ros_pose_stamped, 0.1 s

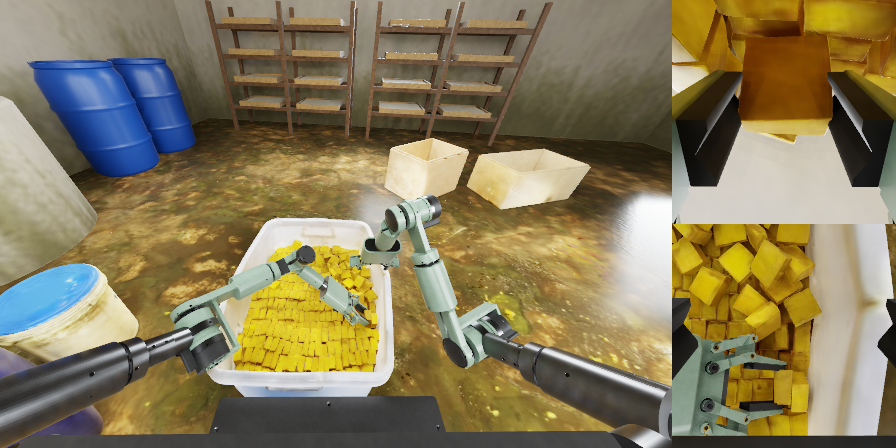R 623 -138 441, 41 -1 -91, -1 -100 1, 75. L 552 -123 261, -17 -74 -65, 98 -8 -17, 38. Base. Camera 102 -2 1027, 79 -2 -61, -1 -100 2
right_pose: {position: {x: 0.6227, y: -0.1385, z: 0.4412}, orientation: {x: 0.978, y: -0.002, z: 0.209, w: 0.004}}
right_gripper: {position: 0.0754}
left_pose: {position: {x: 0.5525, y: -0.1229, z: 0.2612}, orientation: {x: 0.644, y: 0.641, z: -0.354, w: 0.221}}
left_gripper: {position: 0.0383}
base: {forward: 0.0000, left: 0.0000, turn_left: 0.000}

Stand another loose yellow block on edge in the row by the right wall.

right_pose: {position: {x: 0.6225, y: -0.1385, z: 0.4410}, orientation: {x: 0.978, y: -0.002, z: 0.208, w: 0.004}}
left_pose: {position: {x: 0.5519, y: -0.1292, z: 0.2616}, orientation: {x: 0.644, y: 0.641, z: -0.354, w: 0.222}}
left_gripper: {position: 0.0333}
base: {forward: 0.0000, left: 0.0000, turn_left: 0.001}
